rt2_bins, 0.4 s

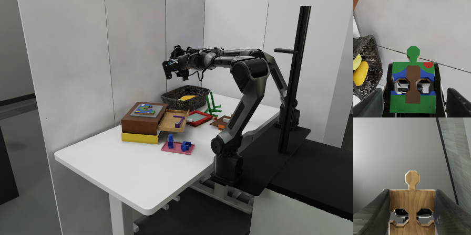R 383 149 353, 5 100 -8, -32 -6 -94, 39. L 354 156 364, 84 -47 -26, 32 6 95, 55. Camera -441 1112 636, 59 -71 -38, -77 -64 1

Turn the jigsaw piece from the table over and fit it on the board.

0 128 128 128 128 128 128 174 128 128 128 128 128 128 119
